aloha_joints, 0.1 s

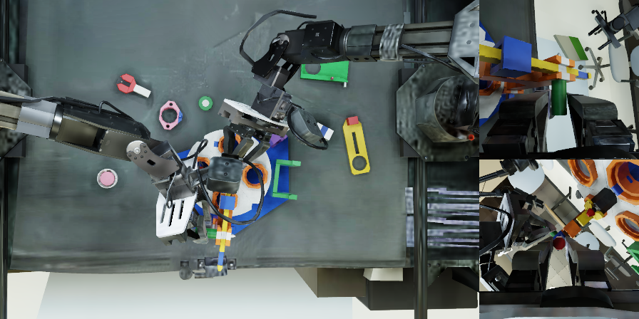R joints -12 16 26 88 71 178, -116 -25 161, -88 40 -25, -8 -66 -75, 16. L joints -12 9 20 -64 37 26, -220 26 164, -66 -42 -62, -71 9 70, 15. Camera -122 0 852, 3 -6 -100, 0 -100 6
[-0.217, 0.162, 0.343, -1.119, 0.651, 0.454, 0.23, -0.217, 0.284, 0.459, 1.538, 1.240, 3.110, 0.25]

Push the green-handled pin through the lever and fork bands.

[-0.217, 0.163, 0.343, -1.120, 0.649, 0.454, 0.46, -0.217, 0.280, 0.465, 1.544, 1.235, 3.107, 0.60]
